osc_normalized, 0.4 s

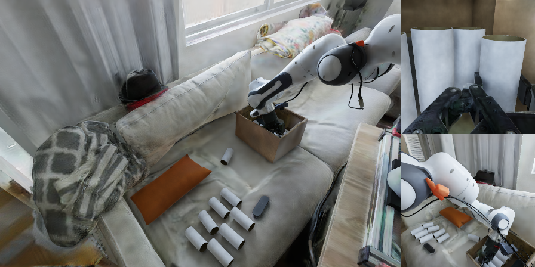R 429 -285 271, -60 14 -79, -77 18 61, 43. Camera 275 543 1071, 47 -54 -70, -79 -61 -6

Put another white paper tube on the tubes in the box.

[0.032, -0.004, 0.127, 0.000, 0.000, 0.000, -0.21]
